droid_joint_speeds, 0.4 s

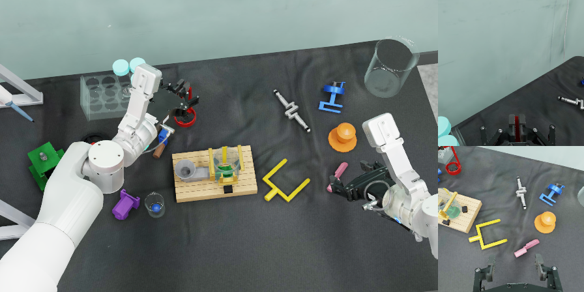R joints 20 65 -31 -124 88 48 -33, 449 -213 169, 66 25 -71, 36 -93 1, 59. L joints -56 29 76 -55 -68 -2 -9, 691 80 135, 78 -57 -27, -59 -81 0, 6. Camera 86 69 1083, 44 -5 -90, -11 -99 0

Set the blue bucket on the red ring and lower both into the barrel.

[0.24, -0.54, -0.18, 0.46, -0.08, 0.04, -0.40, 0.72, -0.01, 0.21, -0.08, -0.76, -0.09, 0.28, 0.76, 1.00]
